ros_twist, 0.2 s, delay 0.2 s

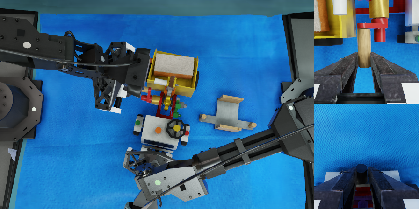R -139 15 26, 25 -6 -97, 22 98 0, 12. L 28 70 148, 0 -49 -87, -97 20 -11, 13. Camera -136 20 657, 23 -1 -97, 1 -100 1

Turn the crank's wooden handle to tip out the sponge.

right_twist: {linear: {x: -0.004, y: -0.001, z: -0.003}, angular: {x: 0.00, y: 0.00, z: 0.00}}
right_gripper: {position: 0.000}
left_twist: {linear: {x: -0.040, y: 0.010, z: -0.014}, angular: {x: -0.02, y: 0.00, z: -0.02}}
left_gripper: {position: 0.000}
